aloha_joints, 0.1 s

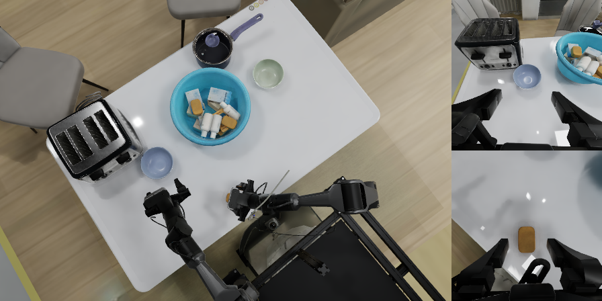R joints 58 116 -80 -14 28 33, 283 102 55, 34 32 -88, 63 -78 -4, 68. L joints 5 100 -73 -25 27 30, 463 288 201, 74 -11 -67, -17 -98 -4, 87. Camera 299 137 1258, 13 -10 -99, -61 -80 0
[0.081, 1.738, -1.277, -0.439, 0.464, 0.522, 0.99, 1.014, 2.022, -1.398, -0.247, 0.497, 0.571, 0.78]

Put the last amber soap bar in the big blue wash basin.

[0.110, 1.772, -1.245, -0.468, 0.518, 0.565, 1.00, 1.031, 2.010, -1.424, -0.300, 0.534, 0.602, 0.77]
